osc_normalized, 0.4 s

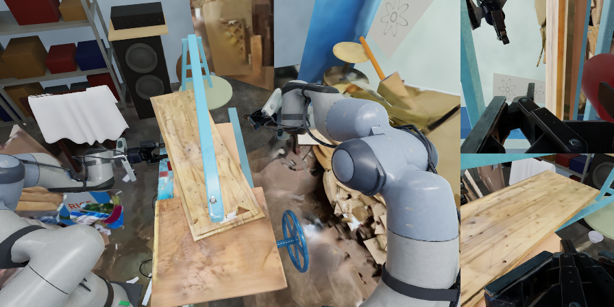R 745 2 146, 38 83 -41, 92 -38 8, 1. L 635 358 5, 32 -95 -1, -2 0 -100, 72. Camera -111 -18 940, 63 7 -77, 11 -99 0

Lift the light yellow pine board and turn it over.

[-0.003, 0.163, -0.214, 0.050, 0.032, -0.046, 0.99, -0.002, 0.000, -0.003, 0.005, -0.002, -0.002, -0.65]
